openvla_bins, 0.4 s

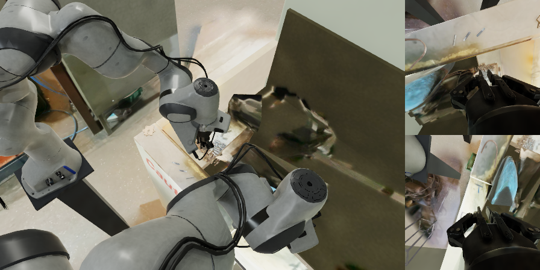R 193 269 783, 0 53 85, 45 -76 47, 22. L -6 34 1057, -5 49 87, -48 -77 41, 21. Camera 972, -1 -52 -85

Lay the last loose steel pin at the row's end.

128 128 128 128 128 128 63 142 111 158 131 118 107 58
